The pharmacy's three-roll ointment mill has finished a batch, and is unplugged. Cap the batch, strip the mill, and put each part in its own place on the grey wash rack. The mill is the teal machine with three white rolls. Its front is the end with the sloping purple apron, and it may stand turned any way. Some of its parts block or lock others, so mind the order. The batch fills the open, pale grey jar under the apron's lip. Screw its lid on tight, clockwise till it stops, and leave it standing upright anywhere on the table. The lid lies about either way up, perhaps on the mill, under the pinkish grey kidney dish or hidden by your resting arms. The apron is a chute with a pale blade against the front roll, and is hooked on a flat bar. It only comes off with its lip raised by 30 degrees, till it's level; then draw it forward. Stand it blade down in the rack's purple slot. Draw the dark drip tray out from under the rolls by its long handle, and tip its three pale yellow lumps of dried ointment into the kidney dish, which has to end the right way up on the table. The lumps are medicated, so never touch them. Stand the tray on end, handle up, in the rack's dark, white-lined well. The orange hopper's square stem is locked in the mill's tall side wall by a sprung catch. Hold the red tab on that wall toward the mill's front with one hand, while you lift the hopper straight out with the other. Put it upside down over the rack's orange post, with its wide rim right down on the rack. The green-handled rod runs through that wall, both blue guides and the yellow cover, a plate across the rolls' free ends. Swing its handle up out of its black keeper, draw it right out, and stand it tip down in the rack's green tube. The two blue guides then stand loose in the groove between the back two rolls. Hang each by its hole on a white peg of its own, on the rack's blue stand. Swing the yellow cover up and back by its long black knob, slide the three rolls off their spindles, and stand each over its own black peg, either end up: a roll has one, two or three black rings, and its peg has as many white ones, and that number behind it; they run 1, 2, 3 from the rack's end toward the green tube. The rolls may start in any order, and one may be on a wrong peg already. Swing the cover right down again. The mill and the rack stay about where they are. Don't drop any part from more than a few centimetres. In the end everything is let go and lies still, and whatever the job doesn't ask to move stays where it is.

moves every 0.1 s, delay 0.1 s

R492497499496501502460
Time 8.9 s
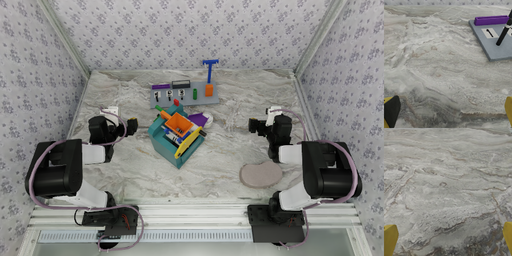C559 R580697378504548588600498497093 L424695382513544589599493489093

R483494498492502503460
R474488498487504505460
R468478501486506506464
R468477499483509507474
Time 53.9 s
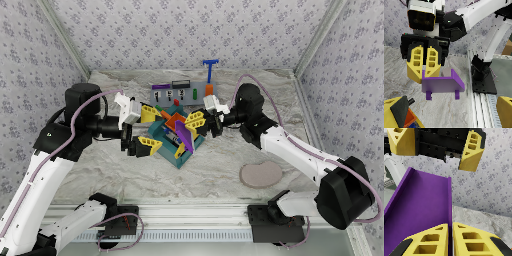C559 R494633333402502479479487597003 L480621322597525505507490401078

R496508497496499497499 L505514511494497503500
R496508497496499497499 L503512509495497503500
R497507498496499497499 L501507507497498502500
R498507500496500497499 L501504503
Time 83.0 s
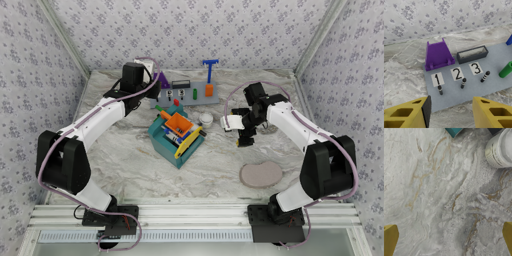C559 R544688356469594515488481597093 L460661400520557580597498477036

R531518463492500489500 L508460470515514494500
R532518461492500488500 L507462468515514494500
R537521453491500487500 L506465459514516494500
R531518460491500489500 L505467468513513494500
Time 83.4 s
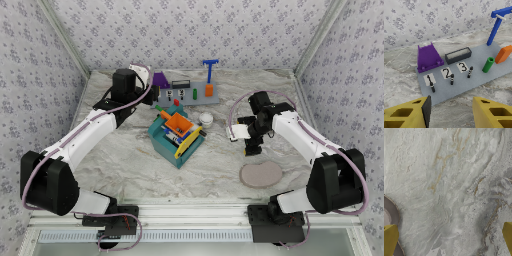C559 R551690347477597513486483598093 L461655390530550581594497466036

R531517460491500489500 L505465468514513494500
R532518458490500488500 L505468465513514494500
R536520451489500487500 L505469458513516495500
R530517458490500489500 L505471466512513495500
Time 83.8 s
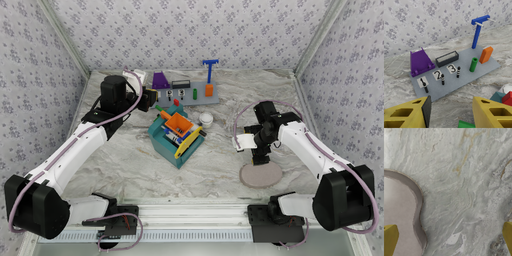C559 R558692338485598512486486598093 L461648381540543581590497457036

R529517457490500489500 L505472464512514495500
R530518454489500489500 L505477461510515496500
R534520448488500488500 L504476454511516496500
R529517456489500490500 L505479462509514496500
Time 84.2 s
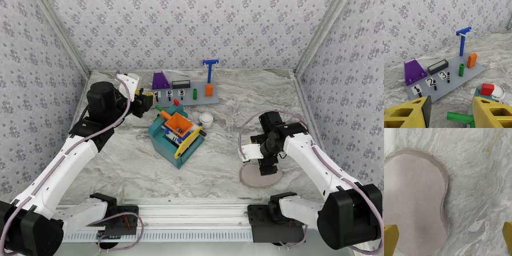C559 R565695327494599510487490599093 L461639370551532580585498447036

R520514468489499492500 L506482460509514497500
R513512477490499494500 L506486458507515497500
R510511481490499496500 L505486451507516497500
R509511481490499496500 L504488460506514498500
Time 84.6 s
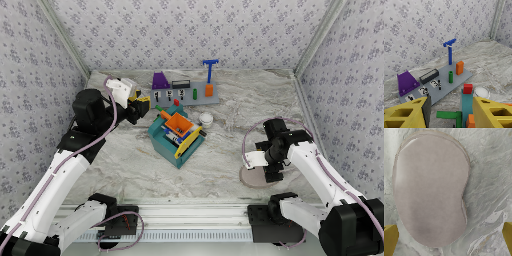C559 R568695324498600509486491599093 L462633362559525577579500439036

R508511481490499497500 L505488459507515498500
R508511482490499497500 L505491457506515498500
R507510484492499497500 L505490453507516498500
R505507488494499498500 L505491459506514498500
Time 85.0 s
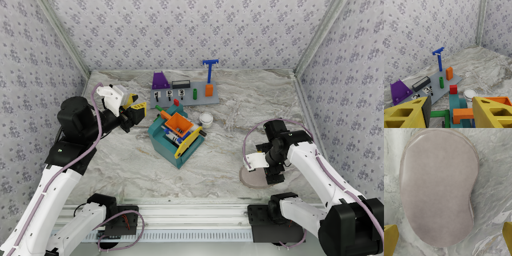C559 R569697321499600505486495599093 L461627352567518572573503432036

R503504493496500499500 L506494463505513498500
R501502498 L506498468503512499500
L505499470503511499500
L504499473503510499500
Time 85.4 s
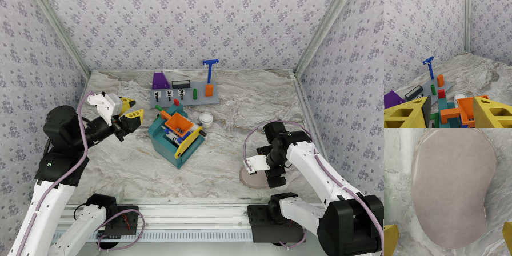C559 R571698319500600500485500599093 L462622343574512566566506425036

L503498475503509499500
L503498477503509499500
L503499478503508499500
L504498479503508499500
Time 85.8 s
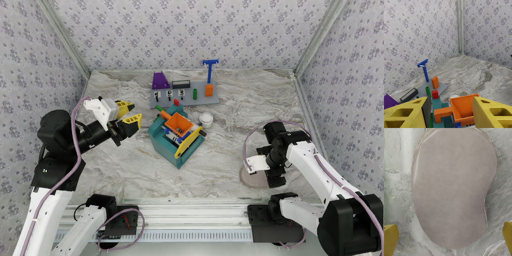C559 R571698319500600500485500599093 L462621338577510563563507423036

L504498479503507499500
L503497480504507499500
L502498482503506499500
L502500485503505499500
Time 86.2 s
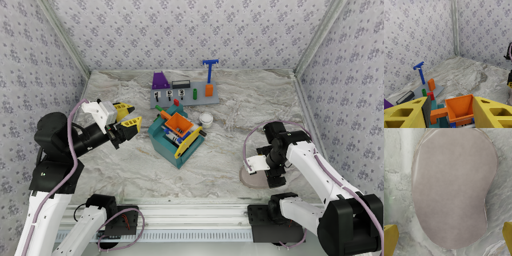C559 R571698319500600500485500599093 L462620336579508561560507421036

L502500487502504500500
L502501488502504500500
L502501488502504500500
L502500488502504500500
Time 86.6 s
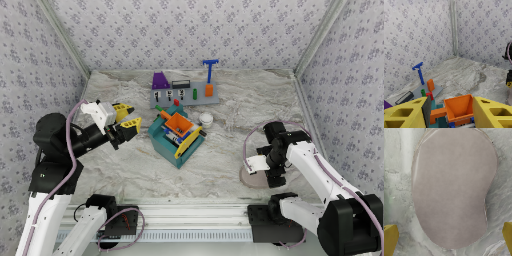C559 R571698319500600500485500599093 L462619335580508560559508420036

L502501490502503500500
L501504495
L501505499
L500505501
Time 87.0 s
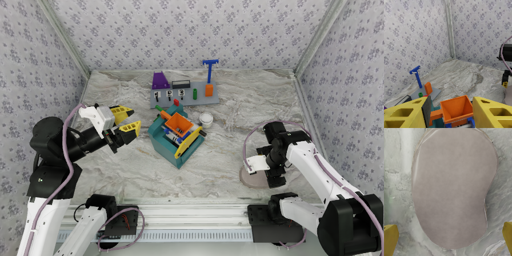C559 R571698319500600500485500599093 L463619332581506558557510419036

L500502501
hold
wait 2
R498509500
R497516499501499500500
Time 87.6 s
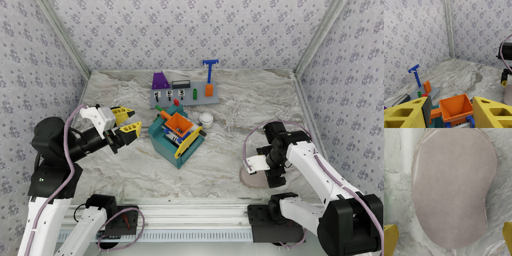C559 R571698319500600500485500599093 L463620332581507558557509418036

R497519498
R497519499
R497517502
R497516502
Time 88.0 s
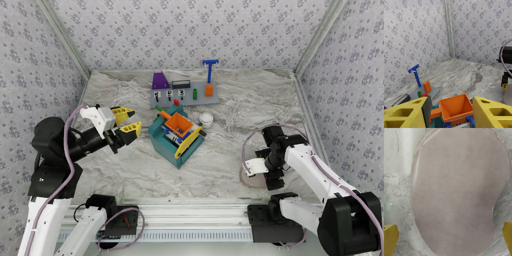C559 R570703318500600499485501599093 L463620332581507558557509418036

R497514501
R497510501
R498510501
R498511501
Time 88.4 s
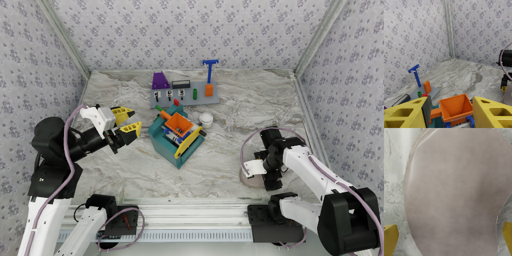C559 R570707318500600500485500599093 L463620332581507558557509418036

R499513500
R499511500
R498507500
R498506499
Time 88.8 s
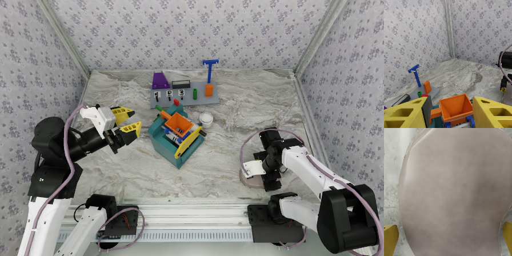C559 R570708319500600501485499599093 L463620332581507558557509418036

R499506498
R499505498
R499504497
R499503498
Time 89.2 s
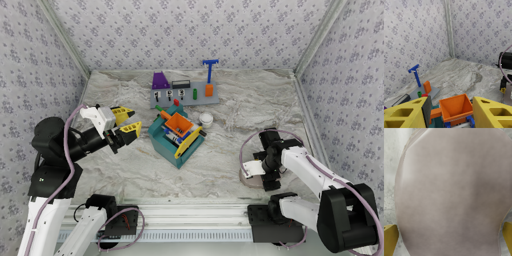C559 R570709319500600501485499599093 L463620332581507558557509418036

R500502498
R500502498
R500502498
R500502498
R500501498
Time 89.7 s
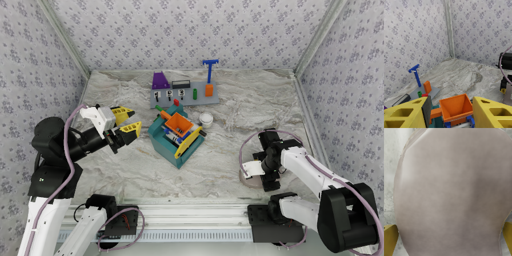C559 R570710319500600501485499599093 L463620332581507558557509418036

R500501498
R500501498
R500501498
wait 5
R500501498499499500494
R500501499499499500494
R500501498499499500494
R500501499499499500504
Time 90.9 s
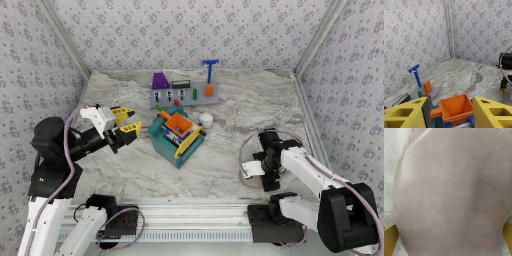C559 R570710319501600501485499599093 L463620332581507558557509418036

R500501498
R500501498
R500501499
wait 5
R501493500
R502486501499500500500
R501478502
R501471504
R500465508
R500463510
R501471507
